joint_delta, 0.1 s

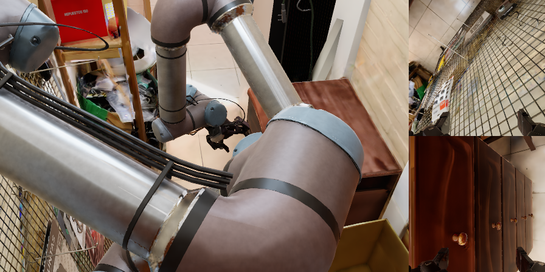R joints -106 -150 -117 -22 58 32, 323 -597 -68, -40 -45 -80, 53 59 -61, 88. L joints -75 -55 -111 -76 83 14, 381 147 605, 48 0 -88, 0 100 0, 88. Camera -328 329 1075, 47 -54 -70, -75 -66 0

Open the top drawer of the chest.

R484459516535494483500
